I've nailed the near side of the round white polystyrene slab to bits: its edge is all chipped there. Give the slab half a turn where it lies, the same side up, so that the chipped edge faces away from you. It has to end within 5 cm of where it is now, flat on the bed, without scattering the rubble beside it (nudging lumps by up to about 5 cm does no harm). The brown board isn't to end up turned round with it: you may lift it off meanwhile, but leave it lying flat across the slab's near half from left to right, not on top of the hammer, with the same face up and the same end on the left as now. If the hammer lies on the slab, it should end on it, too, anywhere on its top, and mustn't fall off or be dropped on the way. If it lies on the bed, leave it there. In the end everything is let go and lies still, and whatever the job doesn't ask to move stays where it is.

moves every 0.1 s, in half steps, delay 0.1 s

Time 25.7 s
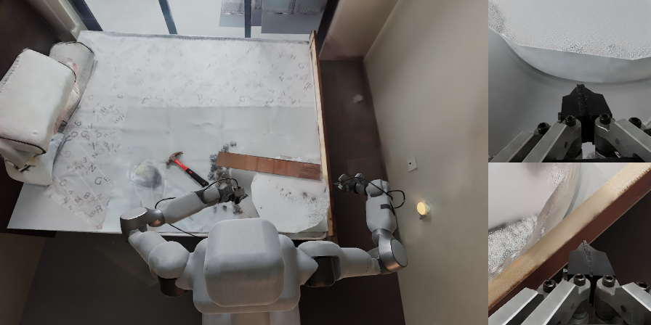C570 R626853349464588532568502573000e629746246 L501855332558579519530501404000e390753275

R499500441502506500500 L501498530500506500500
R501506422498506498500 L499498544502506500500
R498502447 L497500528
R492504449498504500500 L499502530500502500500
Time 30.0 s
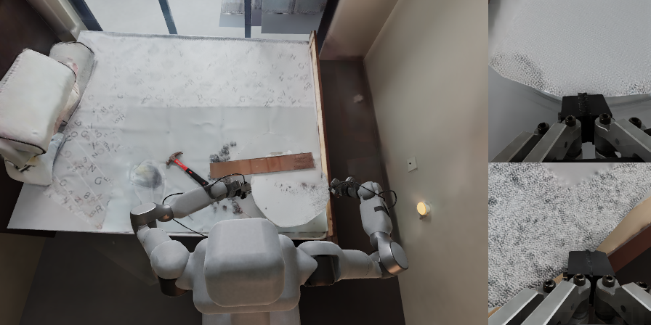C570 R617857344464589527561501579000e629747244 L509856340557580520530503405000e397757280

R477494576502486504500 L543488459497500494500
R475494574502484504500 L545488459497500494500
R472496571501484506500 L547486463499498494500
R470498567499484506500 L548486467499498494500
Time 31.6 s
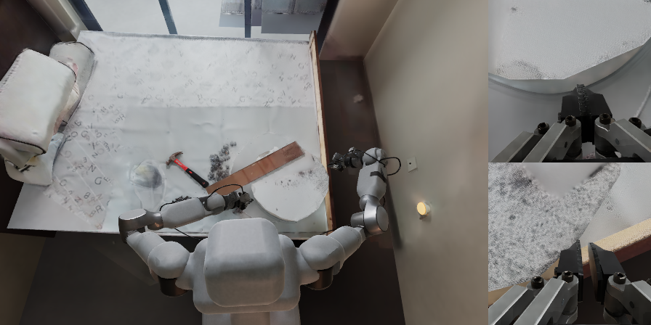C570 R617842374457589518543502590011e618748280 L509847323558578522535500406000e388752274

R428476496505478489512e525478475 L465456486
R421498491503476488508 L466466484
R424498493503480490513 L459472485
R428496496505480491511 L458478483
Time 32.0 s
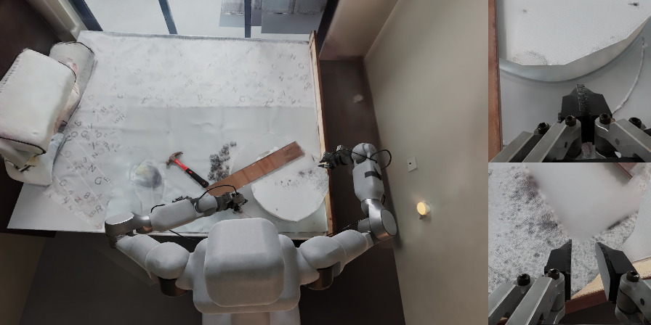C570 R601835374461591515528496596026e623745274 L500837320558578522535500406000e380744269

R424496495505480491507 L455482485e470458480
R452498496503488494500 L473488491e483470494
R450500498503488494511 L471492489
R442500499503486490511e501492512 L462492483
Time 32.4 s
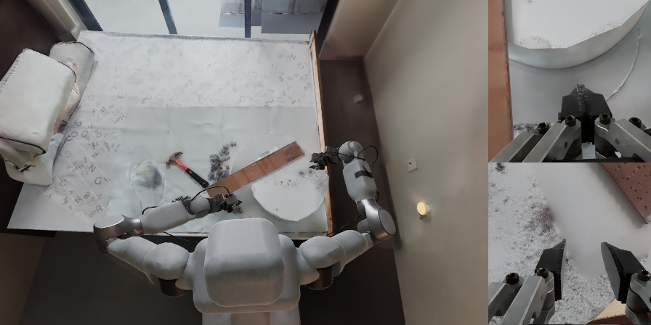C570 R590835373465593513517493598036e623745274 L493834317559578522535500406000e374737265

R418496499505480491508e496494516 L450496482
R452496498503488494500 L471498489
R452496500503488494511 L471496489
R442498499503486490511 L462494483
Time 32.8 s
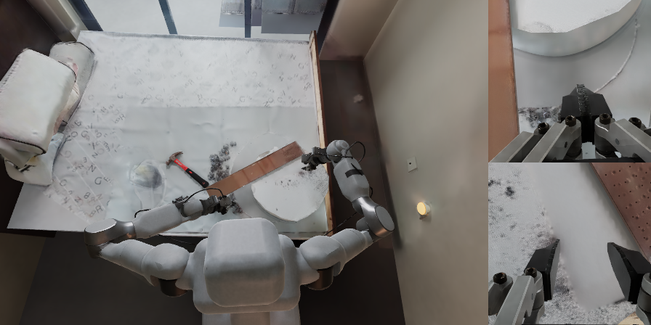C570 R579835372469594512507490599045e622745276 L486833315558578522536500407000e371732261

R416496496505480493508 L448496484
R450496496502488496500 L469498488
R454496499503488494511 L471498489
R444498500503486490511 L464494484
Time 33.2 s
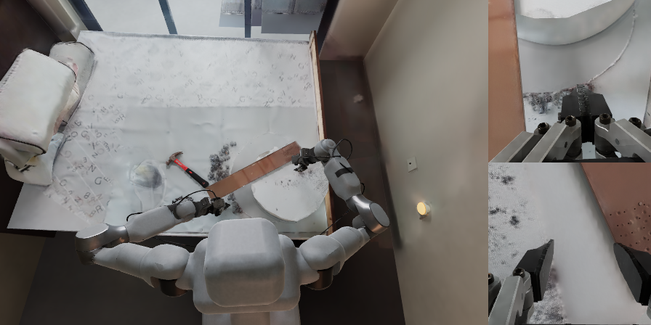C570 R567834372474596511496488599057e619747280 L478832313559578522535500406000e367726255

R416496496503480492507e480498534 L448496482
R450496496502488496500e493490523 L469498486
R456496501505490494511 L469498486
R444500500503486490511 L462494482
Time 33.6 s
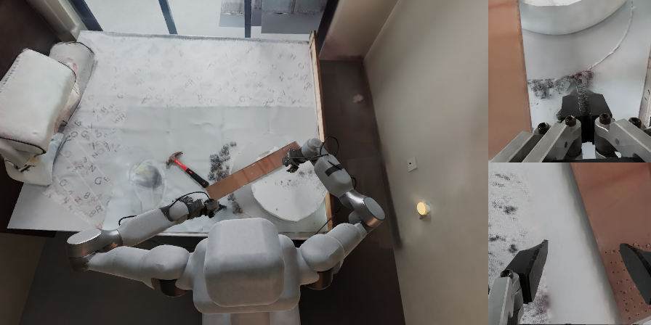C570 R556834371478597510485486598067e616747285 L470831310559578523535500406000e365720250

R418496495503480490508 L448498482
R452496498503488494500 L471500487
R454496499503488494511 L469500488
R444498498503486490511e476492535 L460496483
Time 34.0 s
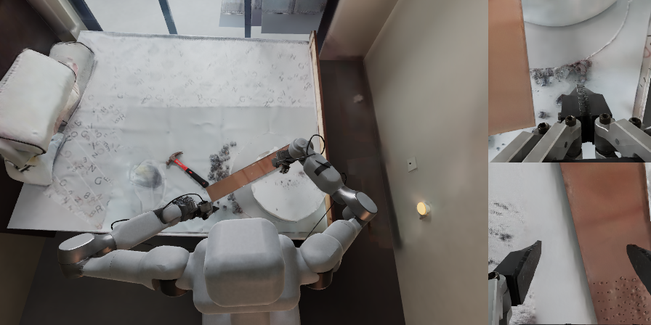C570 R544834371483598510474485595078e611748291 L463829308559578522535500406000e364715245

R420498495505482493508e467490544 L446498482
R454498499503488494500 L465502488
R456498499503488494514 L465502490
R443500502503484490514 L457498485
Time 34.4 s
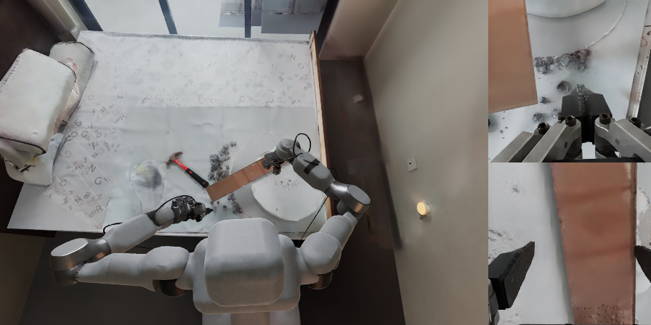C570 R533834370486598511464485592087e606747297 L456829306558578523535500406000e363710241

R426500495503482490510 L446500484
R456500497503490494500e476486529 L465502488
R474512499502496498500e488486521 L467500488
R480520502502496496500 L463498486
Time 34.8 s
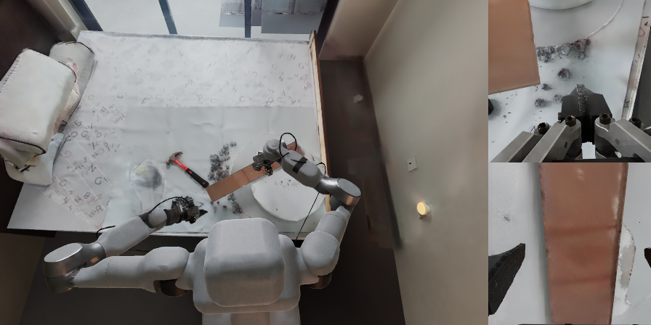C570 R522834370491599512454485587100e599747304 L449827303559578522535500406000e362705236

R474522495 L455500485
R478518497 L465500488
R490512501500500500500 L477502491
R494514499e495494509 L481502492
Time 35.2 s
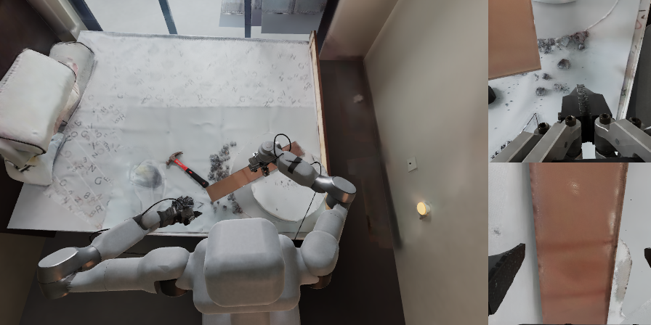C570 R518838369492599512452485586100e596747306 L442827301559578522535500406000e362702233

R494514499e497492510 L483502492
R496512500 L481502492
R496512500 L483502492
R496512500 L481502492
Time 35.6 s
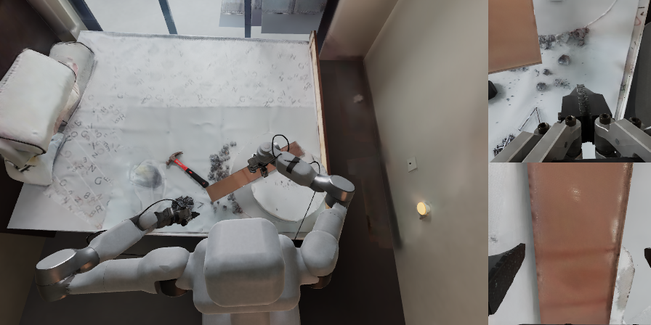C570 R516840369492599512451486586100e595747307 L440826300559578523535500406000e362700232

R494514497 L483502494
R496510498 L487502494
R500506500 L493502495
L496502498
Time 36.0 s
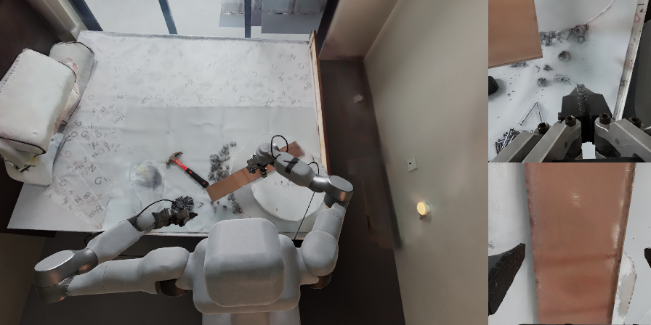C570 R516842369492599512451486586100e593747307 L437826299559578523535500406000e363699231

L498502498
L498502498
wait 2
R500508496
R501514492500502498500
R503528494
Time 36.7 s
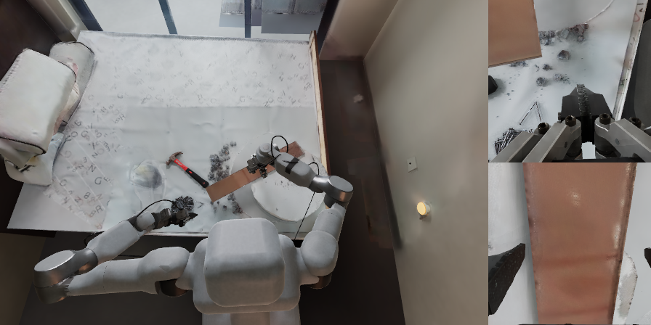C570 R516843369492599512452486587100e593748307 L437826299559578522535500406000e363699231

R498536498
R502528498
R502512500
R495502511
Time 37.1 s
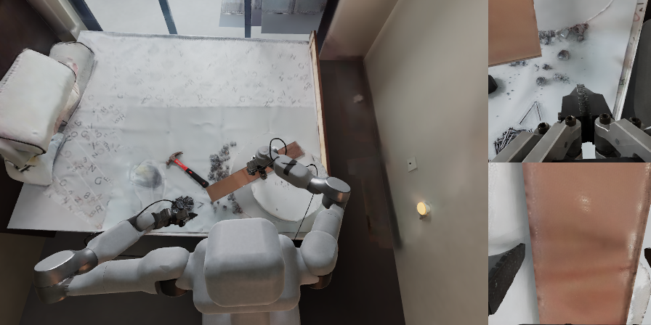C570 R516849368493599512452486587100e591750306 L437826299559578522535500406000e363699231

R488500521
R492502517494502497500
R499504510487502492500
R501508508483500490500
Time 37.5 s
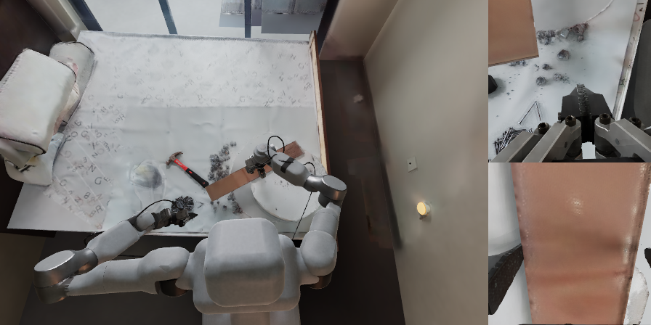C570 R514850370495599509452490587101e587750309 L437826299559578522535500406000e363699231

R501510508481500490500
R503506508489502493500
R505502509e490480517
R504500502500500500480e503482510
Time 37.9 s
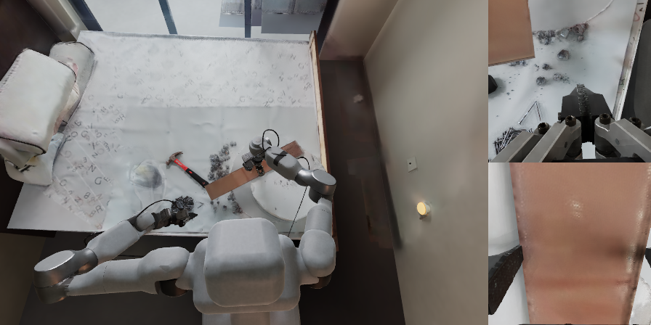C570 R514851370500600498452501588101e579749314 L437826299559578522535500406000e363699231

R508498503500500498480
R506500505500500500485
R504500502500500500485
R504500502500502500485
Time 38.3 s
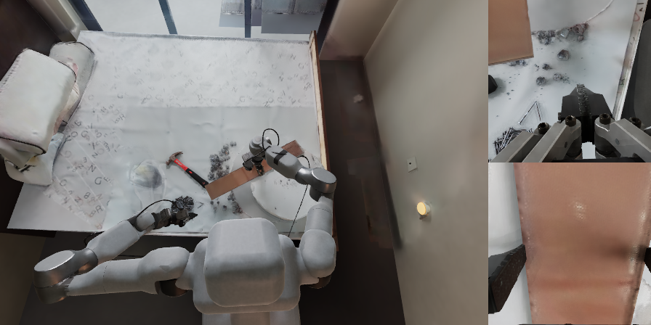C570 R514851371500600498452502588096e579747315 L437826299559578522535500406000e363699231

R502486502
R502472500
R498450500
R490434501
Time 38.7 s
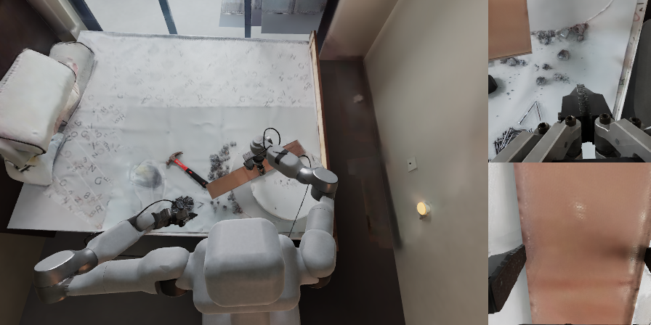C570 R516849371501600498453502588096e580746315 L437826299559578522535500406000e363699231

R487454505e510468515
R489480505e505478511
hold
hold
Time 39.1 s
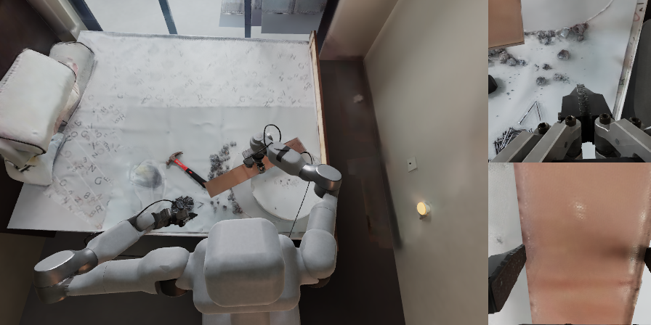C570 R515842371500600498453502588096e582741317 L437826299559578522535500406000e363699231

R496496500
R496496500
hold
hold
hold
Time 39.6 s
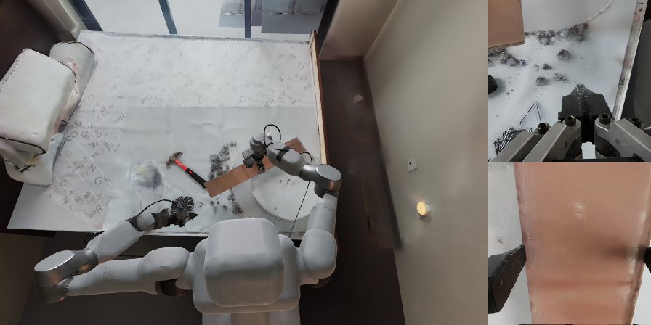C570 R514841371500600498453502588096e583741317 L437826299559578522535500406000e363699231

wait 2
R515498494500490500490
R529496489500480500490
R546496485500470498490
R552494482500464498490e547464495
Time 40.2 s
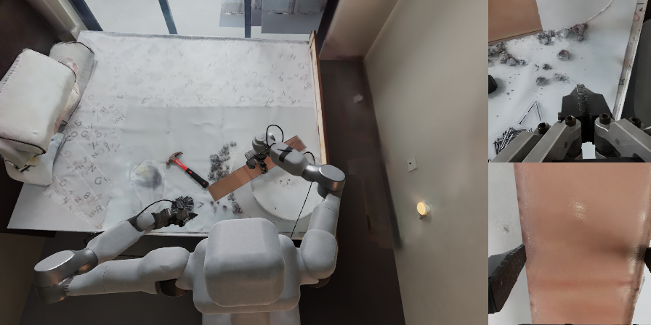C570 R518841370500600498444501583096e586739316 L437826299559578522535500406000e363699231

R557494478500462500490e551460494
R559492481502460498490
R557494480500462498490
R553494478500462500490
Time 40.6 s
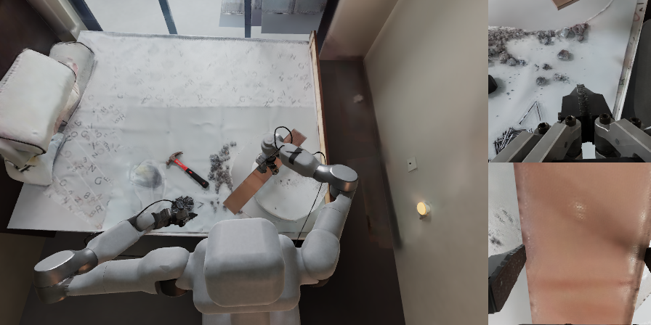C570 R530839365501600499424502565096e596733314 L437826299559578522535500406000e363699231

R556496482500462500490
R557498480500462500490e540466484
R552498482500462500490e538466484
R558498483500462498490
